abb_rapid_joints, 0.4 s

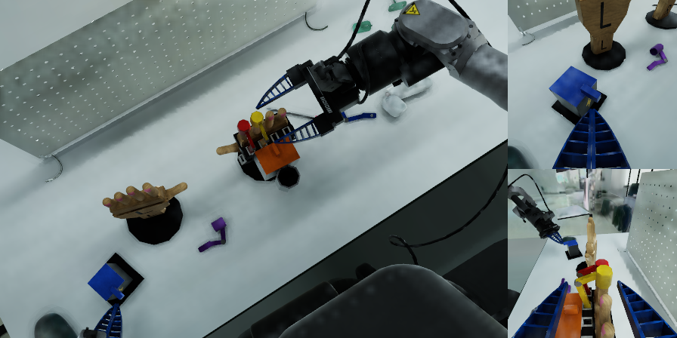R joints -35 -64 43 -73 27 -68 -18, 383 -148 240, 8 96 -25, 100 -9 0, 66. L joints 31 69 -19 -110 -10 -14 45, 256 285 77, 64 -51 -57, -62 -79 0, 0. Camera 189 9 1055, 17 -10 -98, -53 -85 0
T_ROB_R: MoveAbsJ [-35.3,-64.3,42.7,-73.1,27.0,-68.4,-18.2], vmax, fine, tool0;
T_ROB_R: g_MoveTo 65.9;
T_ROB_L: MoveAbsJ [31.5,68.7,-19.1,-109.6,-10.4,-13.5,45.1], vmax, fine, tool0;
T_ROB_L: g_MoveTo 0.0;

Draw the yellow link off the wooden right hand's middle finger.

T_ROB_R: MoveAbsJ [-35.9,-62.8,43.4,-73.6,27.9,-66.7,-18.0], vmax, fine, tool0;
T_ROB_R: g_MoveTo 66.9;
